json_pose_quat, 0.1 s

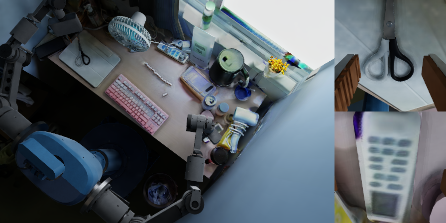R 517 -394 68, 4 -14 -99, 23 96 -13, 67. L 460 475 105, -17 -23 -96, 81 -59 0, 39. Camera 304 -301 1421, 12 11 -99, 63 -78 -1
{"right": {"position": [0.517, -0.394, 0.068], "rotation": [0.028, 0.114, 0.991, -0.068], "gripper": 0.067}, "left": {"position": [0.460, 0.475, 0.105], "rotation": [0.067, 0.882, 0.448, -0.130], "gripper": 0.039}}

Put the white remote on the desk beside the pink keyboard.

{"right": {"position": [0.526, -0.399, 0.045], "rotation": [0.025, 0.109, 0.992, -0.066], "gripper": 0.068}, "left": {"position": [0.461, 0.475, 0.105], "gripper": 0.040}}
